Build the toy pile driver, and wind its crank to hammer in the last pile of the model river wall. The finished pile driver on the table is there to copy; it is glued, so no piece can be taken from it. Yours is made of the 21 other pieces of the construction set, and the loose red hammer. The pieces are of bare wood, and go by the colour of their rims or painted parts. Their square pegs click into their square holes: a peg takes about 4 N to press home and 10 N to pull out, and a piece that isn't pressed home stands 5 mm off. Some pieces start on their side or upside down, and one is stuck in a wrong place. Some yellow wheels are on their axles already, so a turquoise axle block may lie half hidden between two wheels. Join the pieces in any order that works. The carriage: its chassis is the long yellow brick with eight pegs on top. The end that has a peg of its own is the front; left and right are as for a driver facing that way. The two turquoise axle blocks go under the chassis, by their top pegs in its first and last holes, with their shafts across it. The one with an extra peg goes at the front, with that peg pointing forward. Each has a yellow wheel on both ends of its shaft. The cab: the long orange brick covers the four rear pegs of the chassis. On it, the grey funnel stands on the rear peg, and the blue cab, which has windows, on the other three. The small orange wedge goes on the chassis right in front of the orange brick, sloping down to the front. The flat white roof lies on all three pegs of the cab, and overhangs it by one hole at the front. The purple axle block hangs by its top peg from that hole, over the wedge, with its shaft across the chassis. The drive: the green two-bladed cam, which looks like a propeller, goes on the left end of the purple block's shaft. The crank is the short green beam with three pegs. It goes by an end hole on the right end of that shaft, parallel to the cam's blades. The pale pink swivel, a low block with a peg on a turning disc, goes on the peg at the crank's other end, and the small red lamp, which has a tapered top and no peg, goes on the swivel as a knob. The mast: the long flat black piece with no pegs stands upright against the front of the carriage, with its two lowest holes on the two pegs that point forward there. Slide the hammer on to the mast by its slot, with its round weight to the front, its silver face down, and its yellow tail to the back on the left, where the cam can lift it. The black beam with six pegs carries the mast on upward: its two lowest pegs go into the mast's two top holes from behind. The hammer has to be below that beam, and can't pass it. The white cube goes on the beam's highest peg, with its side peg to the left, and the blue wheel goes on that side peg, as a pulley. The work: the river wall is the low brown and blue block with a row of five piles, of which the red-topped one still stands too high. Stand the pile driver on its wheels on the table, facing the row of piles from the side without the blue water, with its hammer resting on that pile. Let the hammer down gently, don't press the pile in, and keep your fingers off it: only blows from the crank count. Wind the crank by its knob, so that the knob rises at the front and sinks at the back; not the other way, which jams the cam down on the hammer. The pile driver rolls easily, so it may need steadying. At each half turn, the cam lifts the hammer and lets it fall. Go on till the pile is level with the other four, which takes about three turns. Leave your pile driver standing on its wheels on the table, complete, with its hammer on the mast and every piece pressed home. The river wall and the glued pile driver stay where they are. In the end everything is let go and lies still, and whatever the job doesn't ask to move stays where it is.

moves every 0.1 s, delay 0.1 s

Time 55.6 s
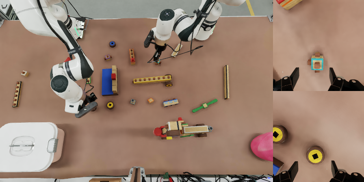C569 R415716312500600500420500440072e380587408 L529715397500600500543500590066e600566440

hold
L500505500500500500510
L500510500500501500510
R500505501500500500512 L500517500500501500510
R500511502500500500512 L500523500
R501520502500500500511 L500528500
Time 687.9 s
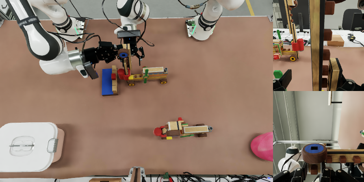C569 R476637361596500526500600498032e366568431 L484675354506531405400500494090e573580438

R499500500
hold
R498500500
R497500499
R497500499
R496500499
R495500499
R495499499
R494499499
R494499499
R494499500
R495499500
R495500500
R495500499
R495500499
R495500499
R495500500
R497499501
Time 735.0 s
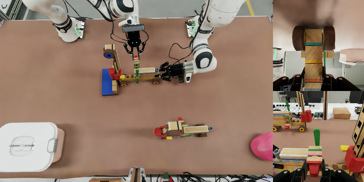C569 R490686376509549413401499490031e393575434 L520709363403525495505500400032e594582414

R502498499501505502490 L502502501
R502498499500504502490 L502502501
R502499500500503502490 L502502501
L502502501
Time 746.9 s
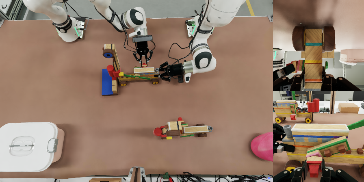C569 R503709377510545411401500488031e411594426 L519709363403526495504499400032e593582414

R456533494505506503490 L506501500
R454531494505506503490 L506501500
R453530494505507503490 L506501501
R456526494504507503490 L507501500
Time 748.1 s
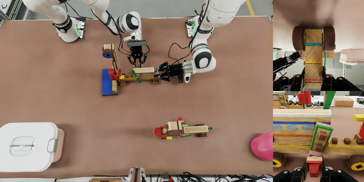C569 R491717376505549413400498492031e409594424 L519709363403526496504499400032e593582414

R497500499 L507501501
L507501501
R503500499 L507501501
R503500499 L507501501
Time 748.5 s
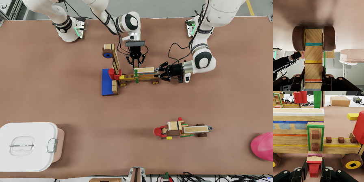C569 R490717376504549413400497494031e409594424 L519709363403526496504499400032e593582414

R504500499 L507501501
R504500499 L507501501
R504500499 L507501501
R504500499 L507501501
R504500499 L507501501
R503500499 L507501501
R503500499 L506501501
R502500499 L506501501
L506502501
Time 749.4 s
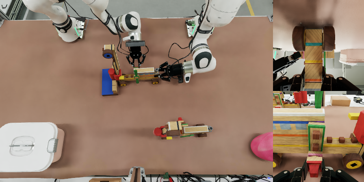C569 R490717375504550413400498494031e409594424 L519709363403526495505500400032e593582414

L506502501
L506502501
L506502501
R500500500 L506502501
L506502501
R500500501500500500533 L506502501
R499500501500500500533 L506502501
R499500501500500500533 L506502501
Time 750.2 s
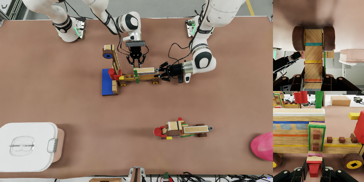C569 R490717375504550413400498494035e409594424 L519709363403526495505500400032e593582414

R499501502500500500525 L506502501
R498504507501499500513 L506502501
R497505509 L506502501
R497505509 L506502501
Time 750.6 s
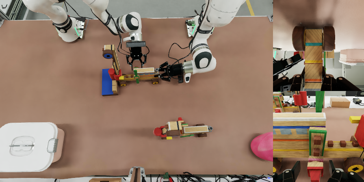C569 R491716373504549413400498495064e409594424 L519709363403526495505500400032e593582414

R497505508 L506502501
R498503506 L506502501
R499502503 L506502501
L506502501
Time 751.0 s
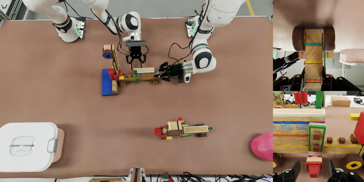C569 R490717375504549413400497494064e409594424 L519709363403526495505500400032e593582414

L506501501
L506501501
L506501501
L506501501
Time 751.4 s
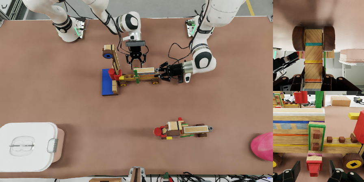C569 R490717376504549413400498494064e409594424 L519709363403526495505500400032e593582414

L506501501
L506501501
L506501501
L506501501
L506501501
L506501501
L506501501
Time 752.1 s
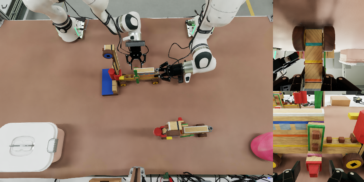C569 R490717376504550413400498494064e409594424 L519709363403526495505500400032e593582414

L506501501
L506501501
L506501501
L503501501
L500500501
L500500501500500500532
L500500500500500500532
L500500500500500500532
L498495500500500502523
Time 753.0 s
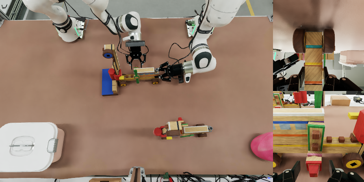C569 R490717376504550413400498494064e409594424 L521712363404529495505501400053e593582413

L495487499499501503512
L494483498499501504500
L495482498499500504500
L497484500499500504500
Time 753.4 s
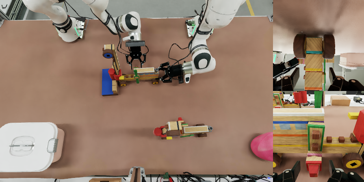C569 R490717376504550413400498494064e409594424 L520712363404528496505501400064e592583413

L500487501
L501490501
L503492501
L503494502
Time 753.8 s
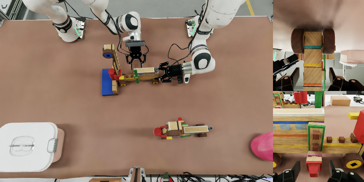C569 R490717376504550413400498494064e409594424 L519710362403526496504500400064e593583413

L503496503
L502498504
L501500503
hold
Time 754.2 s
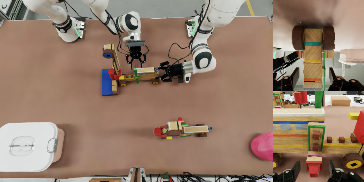C569 R490717376504550413400498494064e408594424 L519708363403525495505500400064e594582414

hold
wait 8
R499496507 L508499499
R499492513 L516497500
R498485524 L527494501
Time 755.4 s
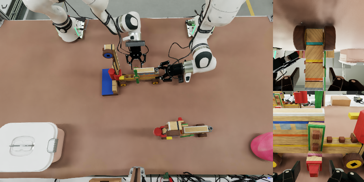C569 R490717376505550413400498494064e408593424 L520708363403525495505500400064e594581414

R497478531 L536490504
R494469534 L539482507
R490463533499503501500 L537476508
R489464527499504501500 L529475509
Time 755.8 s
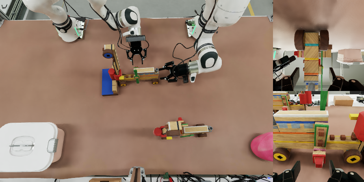C569 R492712384508550414400499491064e407590427 L529707361404526494507500400064e598580414

R489461525499504502500 L526468510
R489460524499504502500 L527462511
R489464521499504502500 L525463510502502500500
R490469519499504502500 L524465509
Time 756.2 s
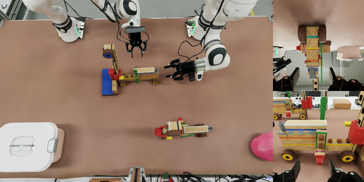C569 R492702391508550414400500491064e403583432 L536700362403525494506498400064e604575418

R490479513499504503500 L517476509
R490488508500504503500 L511486509503501499500
R491495504500504503500 L506494508503502499500
R492498503501504502500 L504499507503502498500
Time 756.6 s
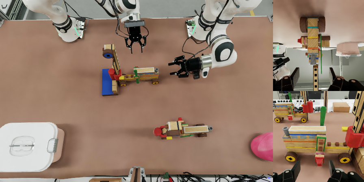C569 R491696394508549413400500490064e401580436 L540693362403524493507498400064e608571424

R493498503501504502500 L504500505503502498500
R493498503501504502500 L504500505503502498500
R495497502500503502500 L503499503502501498500
R498496502 L502498502
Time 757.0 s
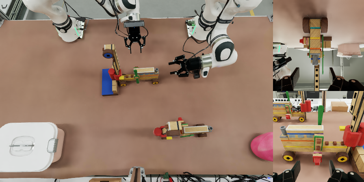C569 R489697394506550414400498492064e401579436 L541693363403525495505499400064e609571424

R501497502 L500498501
R502498502 L499498502
R502499501 L499499502
R502500500
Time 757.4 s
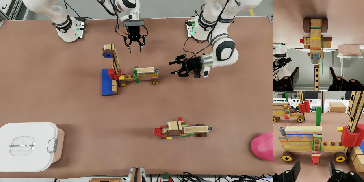C569 R489696395504550413400498494064e400579437 L541693364404526495505500400064e609570425

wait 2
R501502499
R500502499
R500502499
R500502499
R500502499
R500502499
R500502500
R501502500
R501502501
R501502501
R501502501
R501502501
R501502501
hold
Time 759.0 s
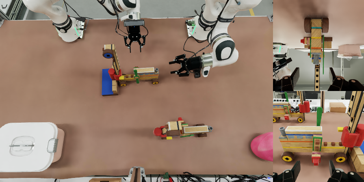C569 R489696395504550413400497494064e401579437 L541693364404526495505500400064e609570425

hold
hold
hold
hold
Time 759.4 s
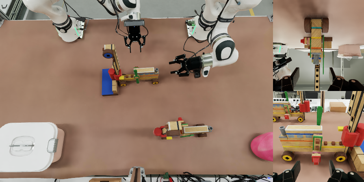C569 R489696395504550413400497494064e401579437 L541693364404526495505500400064e609570425

hold
hold
hold
hold
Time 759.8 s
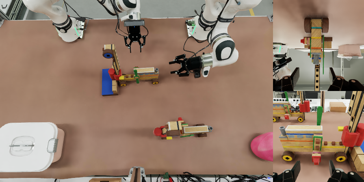C569 R489696395504550413400497494064e401579437 L541693364404526495505500400064e609570425

done
